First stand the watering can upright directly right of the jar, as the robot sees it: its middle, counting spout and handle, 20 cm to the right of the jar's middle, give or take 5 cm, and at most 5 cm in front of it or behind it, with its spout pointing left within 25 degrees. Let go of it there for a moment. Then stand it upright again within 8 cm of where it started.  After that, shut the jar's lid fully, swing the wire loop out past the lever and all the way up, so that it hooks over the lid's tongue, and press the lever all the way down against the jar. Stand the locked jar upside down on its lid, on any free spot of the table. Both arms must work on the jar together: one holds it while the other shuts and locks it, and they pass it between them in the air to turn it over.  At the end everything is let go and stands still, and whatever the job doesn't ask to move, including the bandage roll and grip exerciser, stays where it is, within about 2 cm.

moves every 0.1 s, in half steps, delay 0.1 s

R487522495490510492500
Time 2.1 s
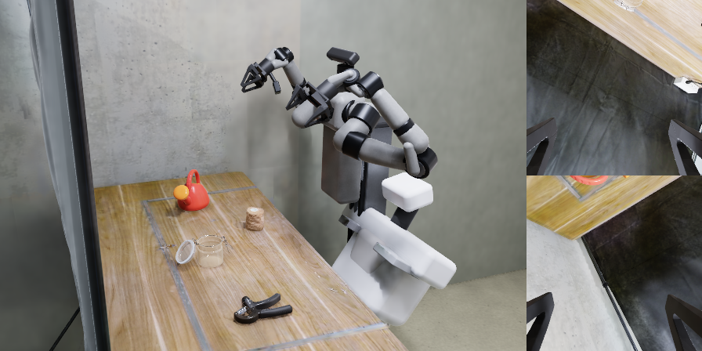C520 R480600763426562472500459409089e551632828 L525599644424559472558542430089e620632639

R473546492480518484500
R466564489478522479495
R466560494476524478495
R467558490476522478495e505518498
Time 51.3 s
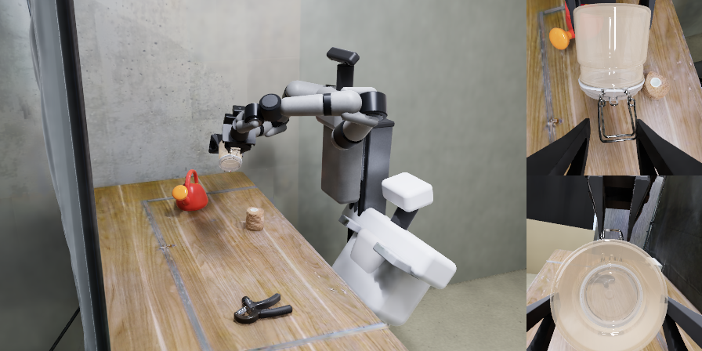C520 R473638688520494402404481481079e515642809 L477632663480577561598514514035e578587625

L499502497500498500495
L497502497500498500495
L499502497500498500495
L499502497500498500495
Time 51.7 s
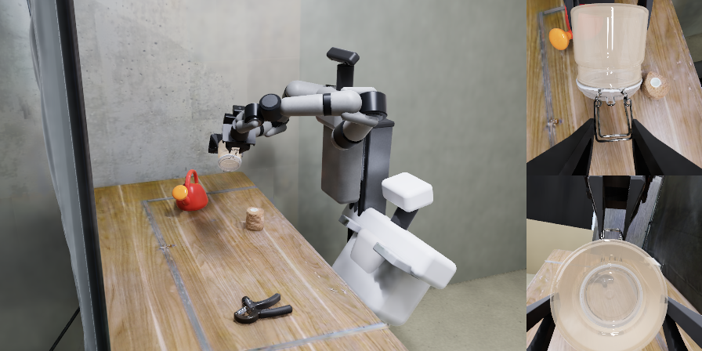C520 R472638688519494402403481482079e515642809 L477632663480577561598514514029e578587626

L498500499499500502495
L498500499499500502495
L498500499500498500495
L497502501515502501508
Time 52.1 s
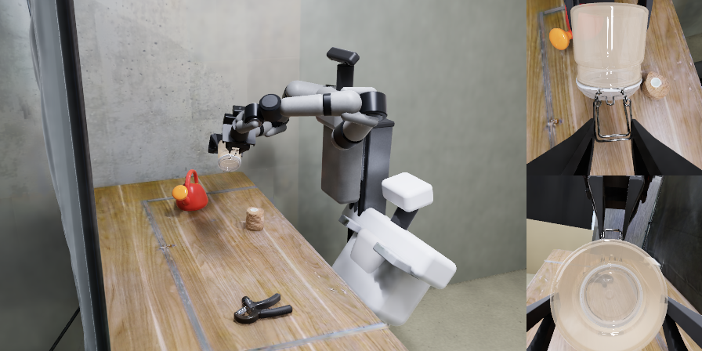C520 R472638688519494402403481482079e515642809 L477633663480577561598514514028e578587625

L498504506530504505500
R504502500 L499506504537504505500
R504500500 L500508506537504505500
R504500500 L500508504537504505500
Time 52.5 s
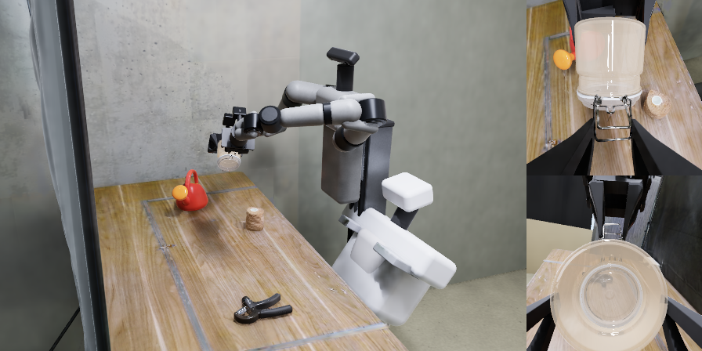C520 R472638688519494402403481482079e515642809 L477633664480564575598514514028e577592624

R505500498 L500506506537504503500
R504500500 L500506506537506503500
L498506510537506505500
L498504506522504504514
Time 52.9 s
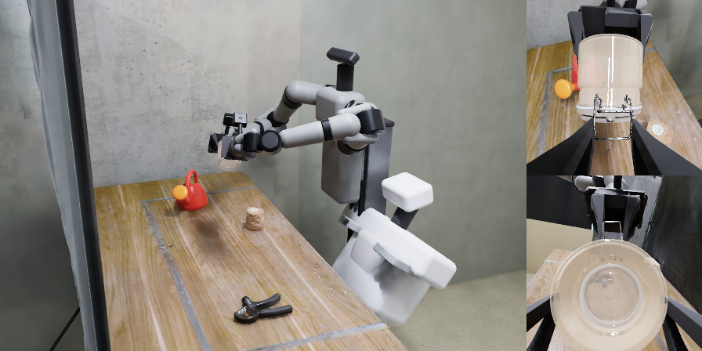C520 R472638688519494402403481482079e515642809 L477634666481541589598514515028e576599623

L499504502506500500508e493494502
Le496486500
R494500500 L499492504
R494500500 L500490504
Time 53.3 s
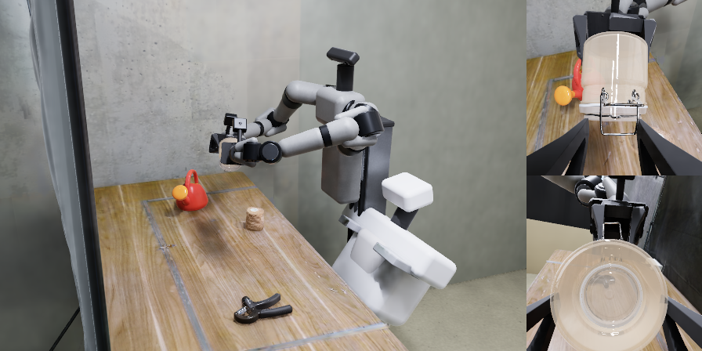C520 R473638688520494402404481481079e515642809 L476636665480535591598512517038e575600623

R495502502 L500492504
R495502502 L503488499
R496502500 L503486491
L505488487
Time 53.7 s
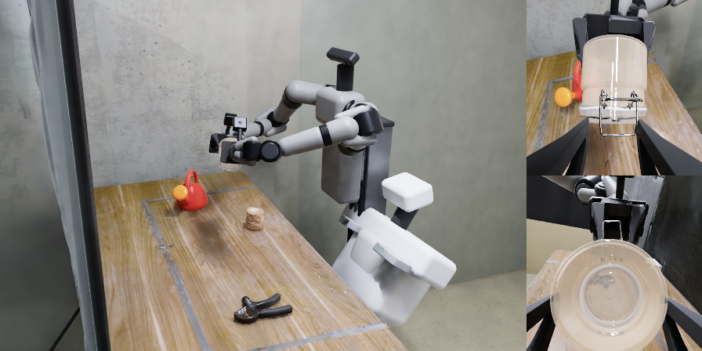C520 R473638688520493402404481481079e515642809 L476635665480535592598513516037e575599623

L506492485e499482502
L504494482e499480502
L504492484
L503492491
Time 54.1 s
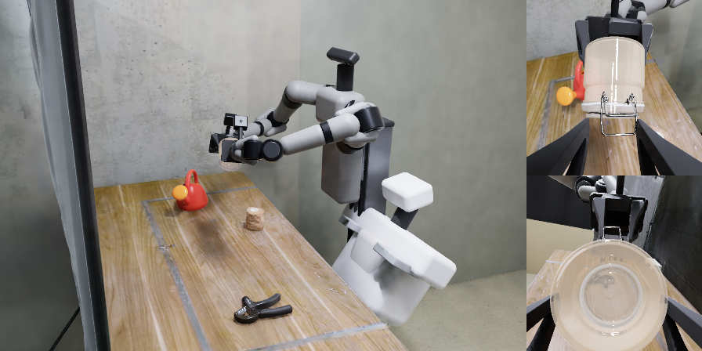C520 R473638688520493402404481481079e515642809 L477633663480535592598513516037e575597623

L503498492
L502502494
L504502495
L502502494
L502504494
L503504497
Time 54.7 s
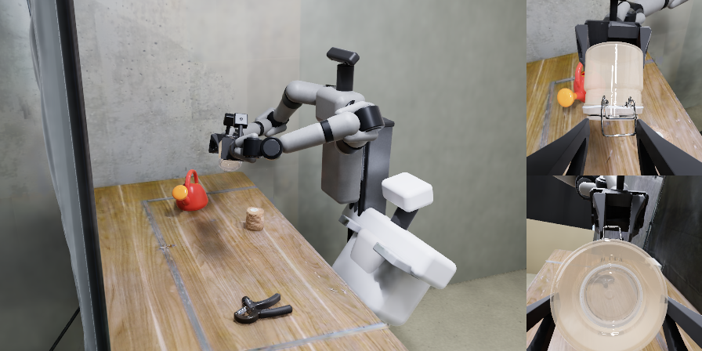C520 R473638688520494402404481482079e515642809 L477632662481535592598514515037e575597623

L503504499
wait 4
L505494491497498508500
L513488481493494512500
L509488486494494511495
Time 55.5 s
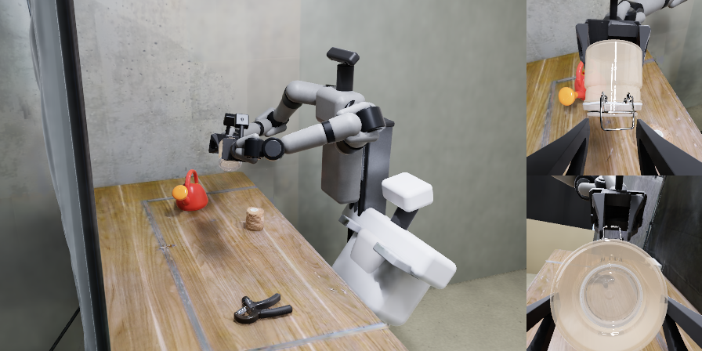C520 R473638688520494402404481482079e515642809 L478631661479535591597516516037e576597623

L500494496499498504495
L497504503500500500484
L495510507500500500486
L493520514500500500493
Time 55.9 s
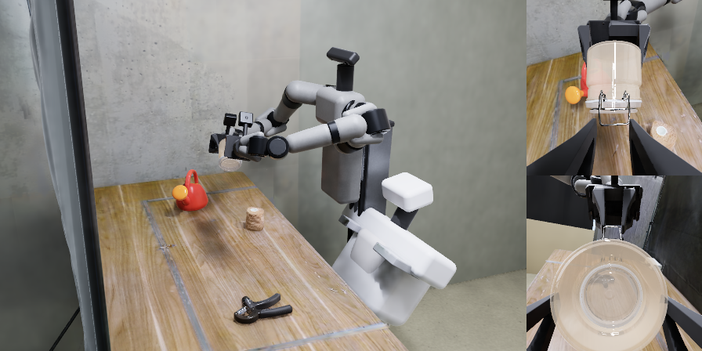C520 R473638688520494402404481482079e515642809 L479630659476536590596520517022e579598622

L490530522
L491528524
L492520523e482486504
L490520533e479482505
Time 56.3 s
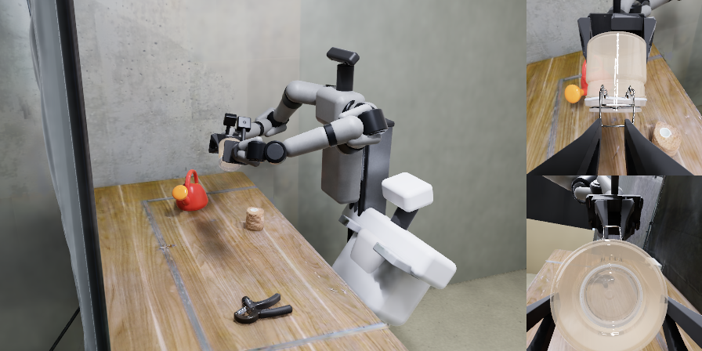C520 R473638688520494402404481482079e515642809 L477635662475535590596520519018e577598623

L490522539
L493510530
L496502516
L501492492491500501500
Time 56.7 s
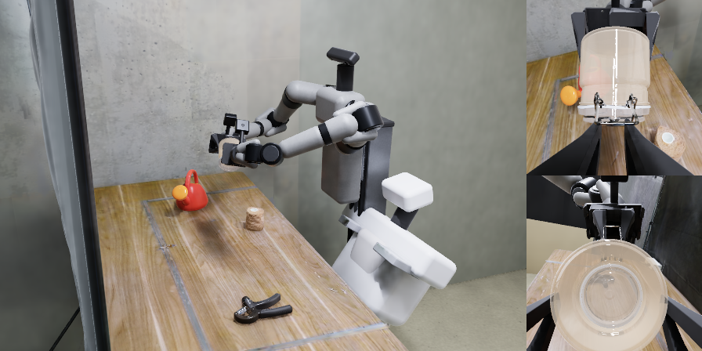C520 R473638688520494402404481482079e515642809 L476638667476536590596519518018e574596623

L504486478485498499500
L505480474484496498500
L505484481489498500500
L505492491482498498494
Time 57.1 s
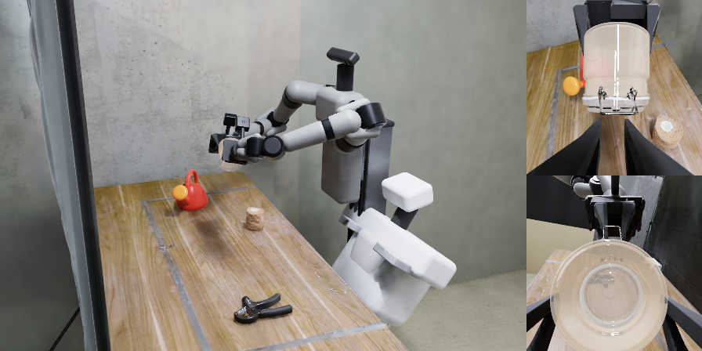C520 R473638688520494402404481482079e515642809 L476636663475543587596520518018e576594623

L503496492470494493494
L500484496465492496493
L498480493465494498500
L501486492465494496500
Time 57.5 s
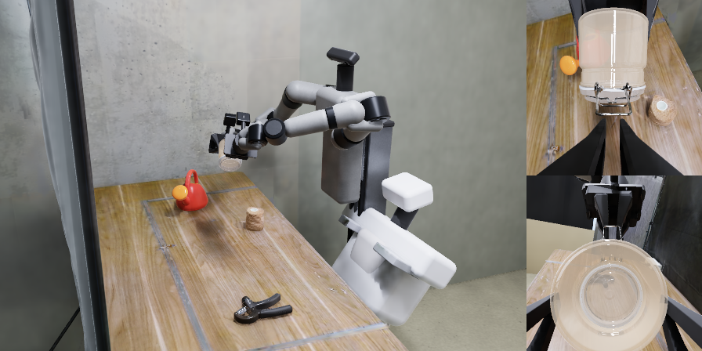C520 R473638688520494402404481482079e515642809 L478635662475560576597519517010e579589624

L501488492463492495500
L500486494463492497491
L501484492463494497491
L500490496479496499500
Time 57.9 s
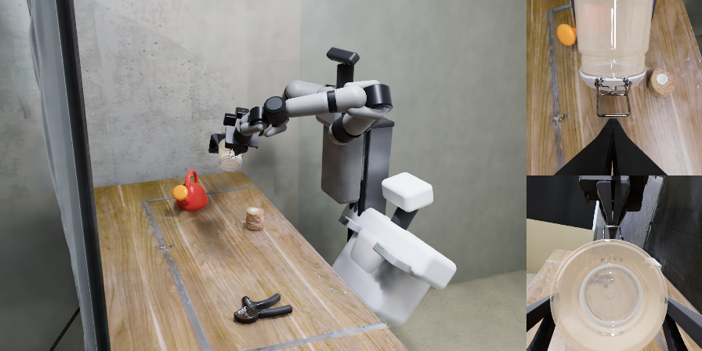C520 R473638688520494402404481482079e515642809 L478633660474578557597519518000e581581626

L497494501492500499500
hold
hold
hold
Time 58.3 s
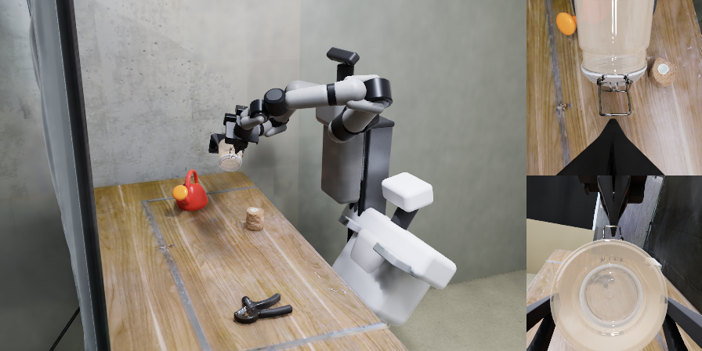C520 R473638688520494402404481482079e515642809 L478632660474582552597520517000e581578628

hold
hold
hold
hold
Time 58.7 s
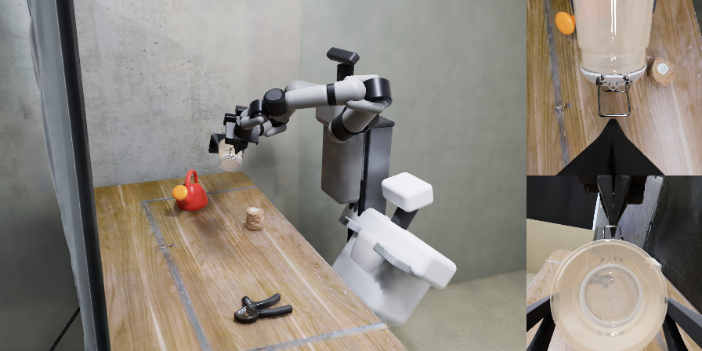C520 R473638688520494402404481482079e515642809 L478632660475582551597519517000e581578628

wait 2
L500494511494496500500
L501488522486494497500
L501484526484498498500
L497482520485500499500
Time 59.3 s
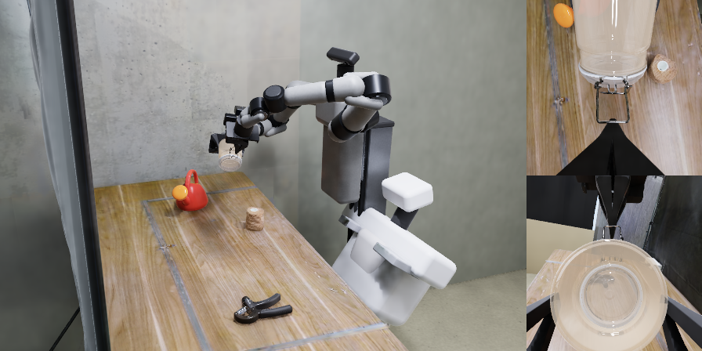C520 R473638688520494402404481482079e515642809 L478632662475585546596519519000e580575629

L499492515488498498500
L501496515488498498500
L500492517487500500500
L500492513492500499500
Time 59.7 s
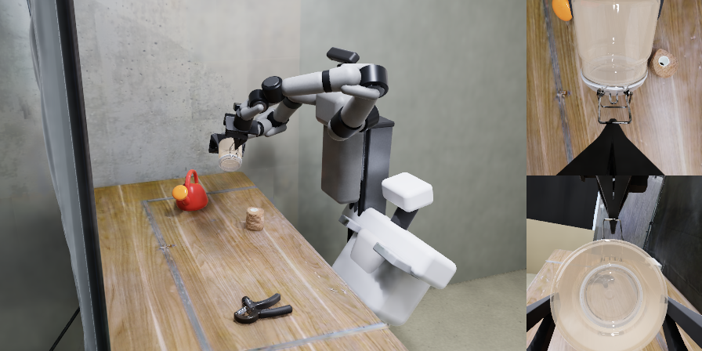C520 R473638688520494402404481482079e515642809 L478630664475589538596519518000e578570633

L499496508
hold
hold
hold
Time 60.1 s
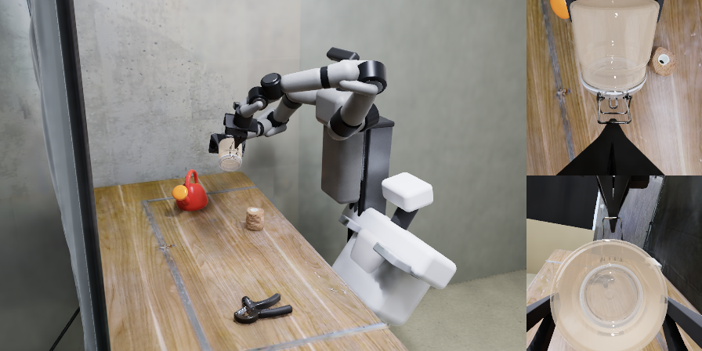C520 R473638688520494402404481482079e515642809 L478630665476590535597519518000e578569634

hold
L500502500516502504514
L499506497530506507507
L501512492538506506506
L502518488539506504500
L503514492538506506500
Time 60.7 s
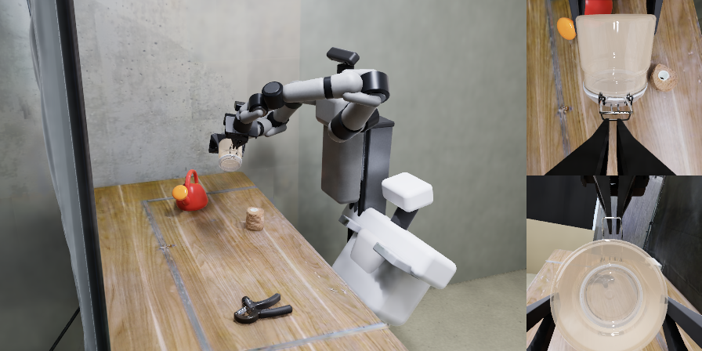C520 R473638688520494402404481482079e515642809 L477630666474582552596520517006e579576629

L503512492538506506500
L503514491539506504506
L502516490539506504506
L502518488538506506508
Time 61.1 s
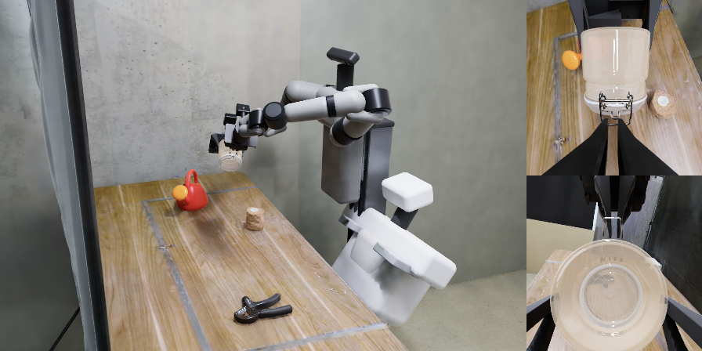C520 R473638688520494402404481482079e515642809 L477631665474564572596520517009e580586625

L504518489538506506505
L503520491539506504506
L503520491537508503500
L502524505522506499500
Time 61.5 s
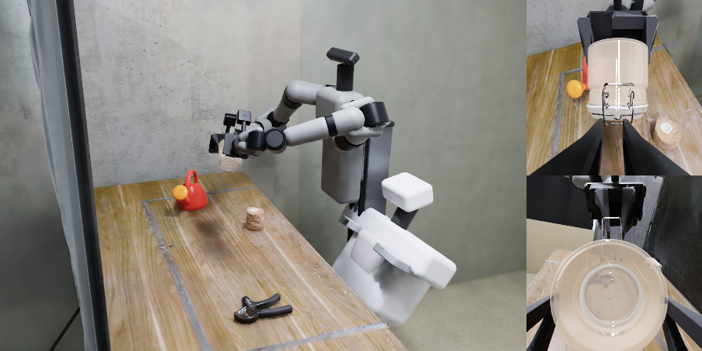C520 R473638688520494402404481482079e515642809 L477632663475540588596521518016e578594623

L498522518
L495516526
L495516524
L497520520
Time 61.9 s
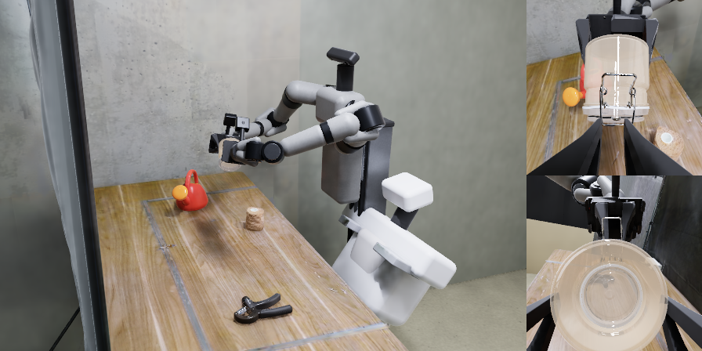C520 R473638688520494402404481482079e515642809 L476635665476535590596519519017e575596623

L498522516
L500512513
L502506507
L508496490492500499500
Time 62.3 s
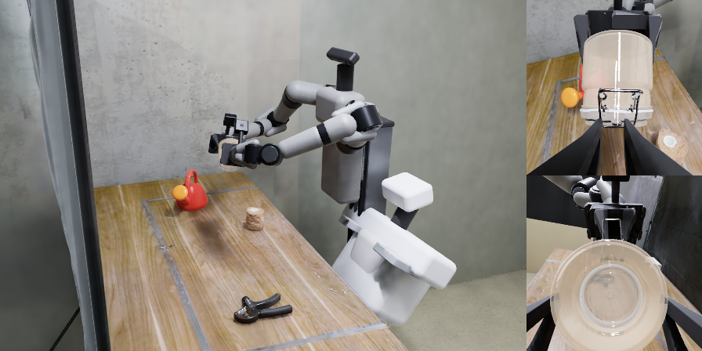C520 R473638688520494402404481482079e515641809 L475638667475535591596519519017e574596623

L511490476485498499500
L510486472484498498500
L507490475490498498500e513484500
L509496486482498496494
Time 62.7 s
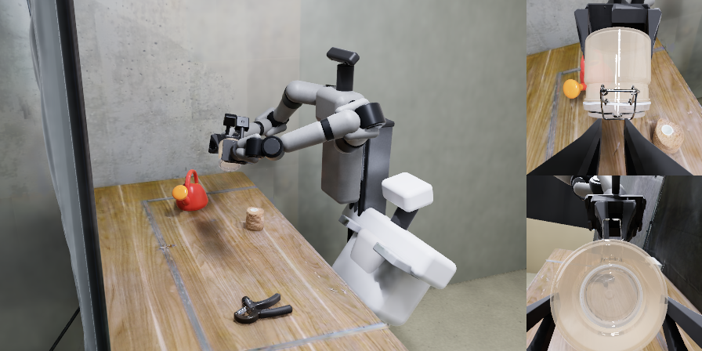C520 R473638688520494402404481481079e515641809 L476636664475542587596519519017e576594624

L510498491470496493494
L503486492465494496493
L502482490465492498500
L504490489465492496500
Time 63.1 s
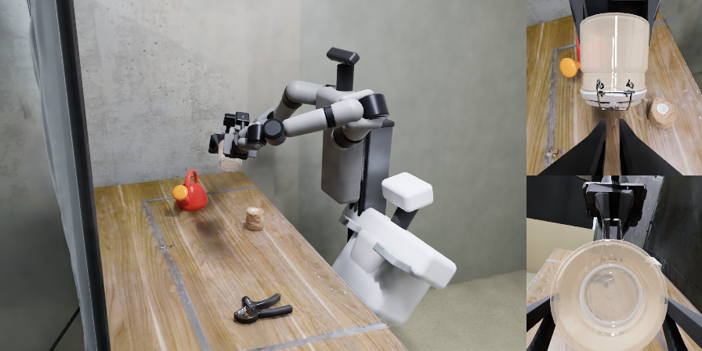C520 R473638688520494402404481481079e515641809 L477635663475560576597518518009e578587625

L504490489465494496500
L504490489466494494491
L504490489466494494491
L503496492478496496500
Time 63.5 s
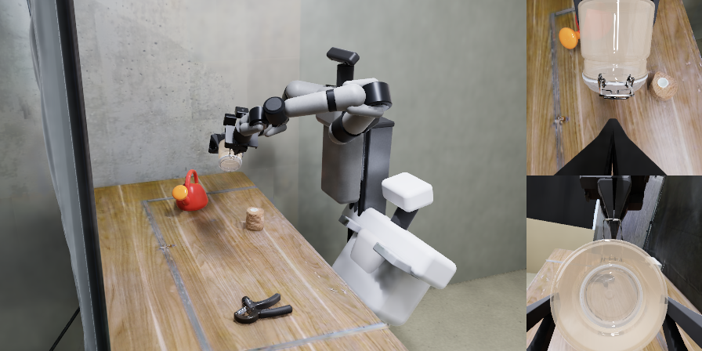C520 R473638688520494402404481481079e515641809 L478633661474577558596519518000e580580627

L501500496492500499500
L501504498
L503506497
L503506497
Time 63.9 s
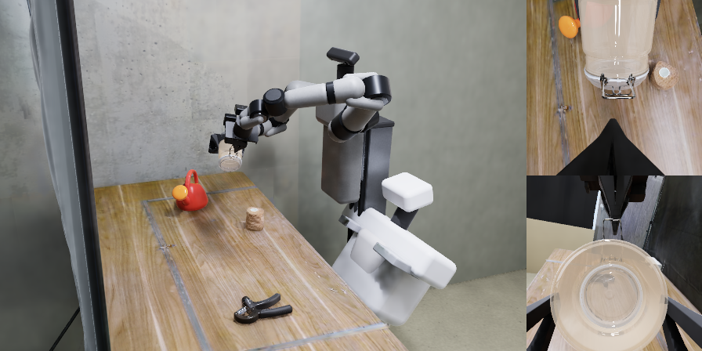C520 R473638688520494402404481481079e515641809 L478631661474581553596520518000e580576629

L503506497
L503504499
hold
hold
